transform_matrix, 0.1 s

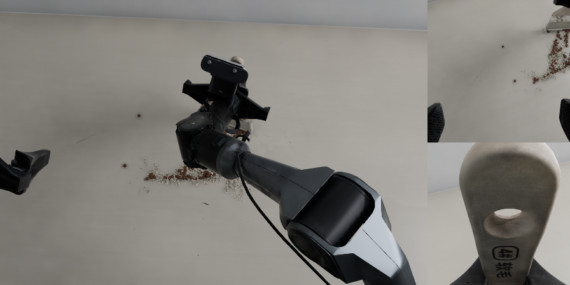R 465 -32 137, 82 -28 -49, -33 -94 -1, 19. L 236 285 304, 62 -24 -74, -37 -93 0, 99. Camera -9 -11 835, 44 2 -90, 5 -100 0
right matrix: 0.464 -0.328 0.823 0.465 -0.168 -0.945 -0.281 -0.032 0.870 -0.008 -0.493 0.137; gripper: 0.019
left matrix: 0.692 -0.366 0.623 0.236 -0.274 -0.931 -0.243 0.285 0.668 -0.003 -0.744 0.304; gripper: 0.099

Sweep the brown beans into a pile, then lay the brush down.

right matrix: 0.519 -0.317 0.794 0.430 -0.177 -0.948 -0.264 -0.015 0.837 -0.004 -0.548 0.125; gripper: 0.000
left matrix: 0.692 -0.367 0.622 0.236 -0.275 -0.930 -0.242 0.286 0.668 -0.003 -0.744 0.304
